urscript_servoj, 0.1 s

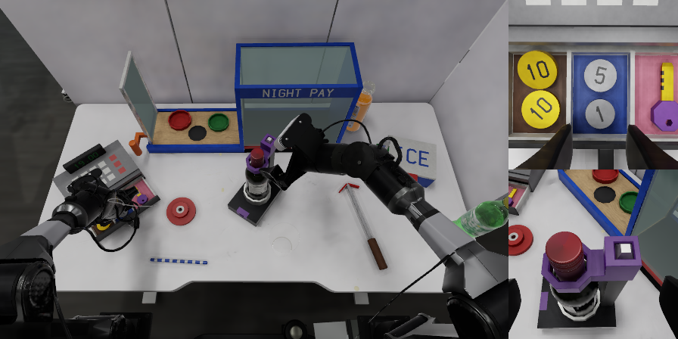R joints 27 91 -70 36 36 -52, 351 -48 253, 42 63 -65, 83 -56 -1, 99. L joints 2 89 -39 24 30 -59, 287 366 69, 26 22 -94, 66 -75 0, 37. Camera -4 -9 855, 47 2 -88, 2 -100 -1
servoj([0.4691, 1.5841, -1.2192, 0.6282, 0.6354, -0.9115]) # right
rq_move(1) # right
servoj([0.0313, 1.5596, -0.6870, 0.4230, 0.5223, -1.0213]) # left
rq_move(160) # left

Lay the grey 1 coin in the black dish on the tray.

rq_move(0) # right
servoj([0.0429, 1.5900, -0.6764, 0.4476, 0.4760, -1.0400]) # left
rq_move(162) # left
